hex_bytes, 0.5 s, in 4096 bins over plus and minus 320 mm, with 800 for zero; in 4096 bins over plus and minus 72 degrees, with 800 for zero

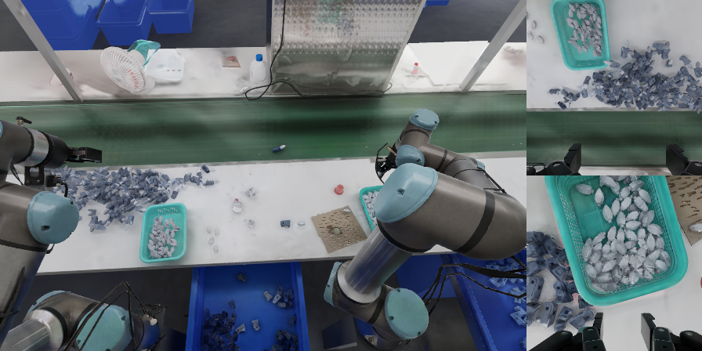R 486 940 612, 0 100 0, -99 0 14, 43. L -467 618 450, -1 88 48, -100 1 -4, 87. Camera 1047, 1 84 55, 100 -1 0

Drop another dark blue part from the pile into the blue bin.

7EA59A7DC800800947836800800800800800800002
